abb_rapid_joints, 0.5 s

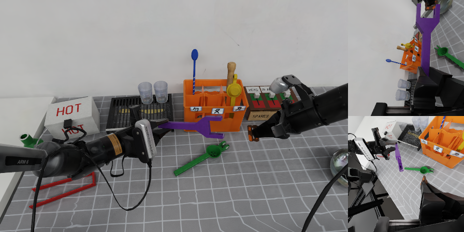R joints 1 86 -57 48 60 -56, 302 -150 199, 18 64 -75, 61 -67 -43, 3. L joints -14 103 -35 47 -55 36, 356 73 162, 59 -77 -26, -53 -12 -84, 18. Camera 11 35 589, 66 2 -75, 0 -100 -3
T_ROB_R: MoveAbsJ [1.0,85.7,-57.2,47.8,60.3,-56.4], vmax, fine, tool0;
T_ROB_R: g_MoveTo 2.5;
T_ROB_L: MoveAbsJ [-14.2,103.0,-34.9,47.5,-55.2,35.8], vmax, fine, tool0;
T_ROB_L: g_MoveTo 17.7;

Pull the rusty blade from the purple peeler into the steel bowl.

T_ROB_R: MoveAbsJ [-4.0,88.5,-58.4,37.2,59.0,-43.2], vmax, fine, tool0;
T_ROB_R: g_MoveTo 0.0;
T_ROB_L: MoveAbsJ [-14.7,103.0,-34.8,47.1,-55.1,36.0], vmax, fine, tool0;
T_ROB_L: g_MoveTo 0.0;
